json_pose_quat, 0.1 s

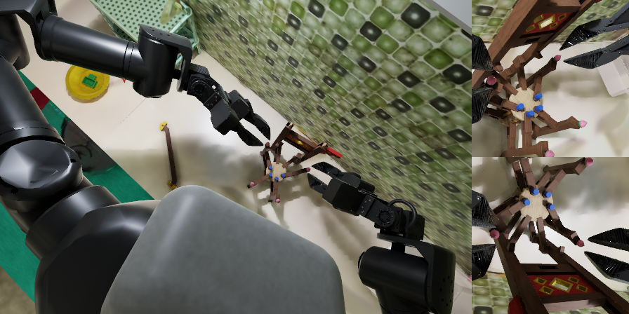R 349 -75 176, 10 56 -82, 92 26 29, 18. L 326 82 174, 14 -75 -65, -91 17 -38, 18. Camera 160 37 851, 11 10 -99, 67 -74 0
{"right": {"position": [0.349, -0.075, 0.176], "rotation": [0.125, -0.545, -0.783, -0.273], "gripper": 0.018}, "left": {"position": [0.326, 0.082, 0.174], "rotation": [0.176, 0.521, -0.743, 0.382], "gripper": 0.018}}

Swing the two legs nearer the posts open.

{"right": {"position": [0.347, -0.070, 0.165], "rotation": [0.126, -0.544, -0.783, -0.273], "gripper": 0.019}, "left": {"position": [0.323, 0.074, 0.163], "rotation": [0.177, 0.521, -0.743, 0.381], "gripper": 0.019}}
